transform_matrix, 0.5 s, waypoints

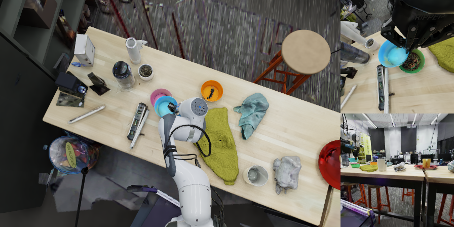R 478 324 121, 2 30 -95, -9 -95 -30, 5. Camera 178 199 1472, 21 11 -97, 46 -89 0
matrix: 0.995 -0.093 0.023 0.478 -0.096 -0.950 0.296 0.324 -0.005 -0.297 -0.955 0.121; gripper: 0.005

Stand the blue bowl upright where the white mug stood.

matrix: 0.829 0.528 -0.183 0.374 0.559 -0.784 0.270 0.463 -0.001 -0.326 -0.945 0.115; gripper: 0.000
